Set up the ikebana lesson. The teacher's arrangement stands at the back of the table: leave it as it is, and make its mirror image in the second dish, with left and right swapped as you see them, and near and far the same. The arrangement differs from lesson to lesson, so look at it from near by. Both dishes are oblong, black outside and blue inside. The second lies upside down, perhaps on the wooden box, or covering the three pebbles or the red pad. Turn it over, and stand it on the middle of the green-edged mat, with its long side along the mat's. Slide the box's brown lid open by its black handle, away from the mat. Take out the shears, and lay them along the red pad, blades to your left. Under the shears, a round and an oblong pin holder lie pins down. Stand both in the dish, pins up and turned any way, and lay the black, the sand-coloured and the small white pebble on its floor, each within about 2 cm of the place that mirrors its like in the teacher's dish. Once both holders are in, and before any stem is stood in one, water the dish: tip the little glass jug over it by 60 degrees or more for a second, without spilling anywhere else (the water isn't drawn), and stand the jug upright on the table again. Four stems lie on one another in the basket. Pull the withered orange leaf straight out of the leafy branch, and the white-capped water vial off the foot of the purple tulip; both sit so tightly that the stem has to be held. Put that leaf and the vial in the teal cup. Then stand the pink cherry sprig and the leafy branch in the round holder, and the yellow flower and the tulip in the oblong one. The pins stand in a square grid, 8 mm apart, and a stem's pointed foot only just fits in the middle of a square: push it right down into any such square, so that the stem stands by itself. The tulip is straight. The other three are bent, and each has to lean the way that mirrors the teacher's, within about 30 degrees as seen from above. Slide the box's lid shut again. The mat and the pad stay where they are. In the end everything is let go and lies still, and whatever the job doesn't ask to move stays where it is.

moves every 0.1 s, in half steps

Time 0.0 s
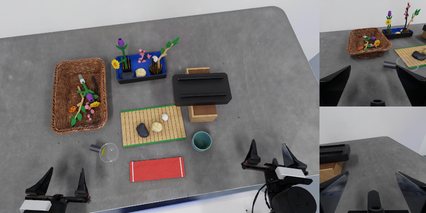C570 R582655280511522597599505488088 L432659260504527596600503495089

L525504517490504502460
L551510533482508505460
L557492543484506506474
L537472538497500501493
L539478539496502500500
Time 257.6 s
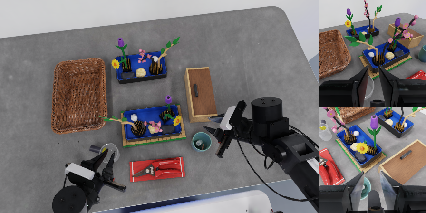C570 R535650293438568539552499585029 L465651271532542585594500465019

hold
hold
hold
hold
hold
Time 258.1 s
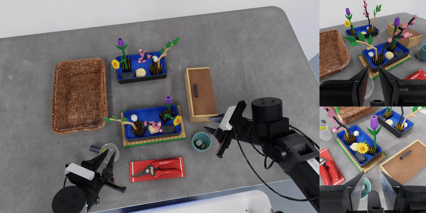C570 R535650293438568539552499585029 L465651271533542585593500464019

hold
hold
hold
hold
hold
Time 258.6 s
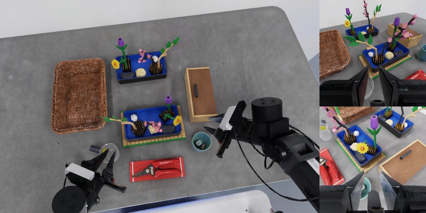C570 R535650293438568539552499585029 L465651271533542585593500464019

done
